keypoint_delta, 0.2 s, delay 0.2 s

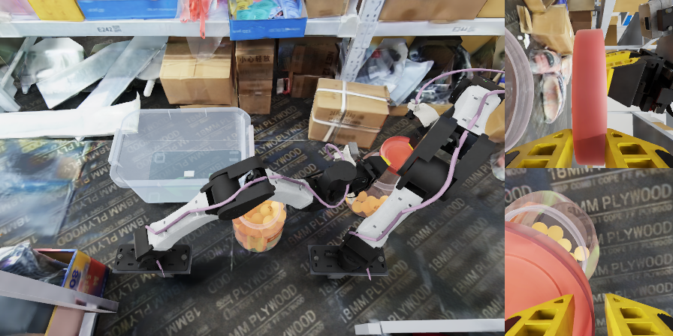R 475 706 485, -7 98 16, 90 -1 44, 21. L 365 715 425, 90 1 44, 1 -100 0, 20. Camera 1011, 0 86 50, 100 0 0

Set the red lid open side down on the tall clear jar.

R505456496491500501511499508 L500500500500506500500494500
